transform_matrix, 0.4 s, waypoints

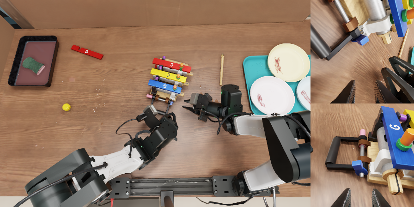R 307 -73 63, 35 82 -45, 94 -30 18, 23. L 255 -10 72, 71 -40 -57, 31 -55 77, 20. Camera 63 38 795, 33 2 -95, -2 -100 -3
right matrix: -0.012 0.937 0.349 0.307 0.479 -0.301 0.824 -0.073 0.878 0.177 -0.445 0.063; gripper: 0.023
left matrix: 0.629 0.310 0.713 0.255 0.730 -0.552 -0.403 -0.010 0.269 0.774 -0.574 0.072; gripper: 0.020

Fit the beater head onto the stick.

right matrix: 0.028 0.923 0.384 0.310 0.479 -0.349 0.805 -0.079 0.877 0.161 -0.452 0.064; gripper: 0.044
left matrix: 0.614 0.362 0.701 0.257 0.751 -0.541 -0.379 0.007 0.242 0.759 -0.604 0.072; gripper: 0.061
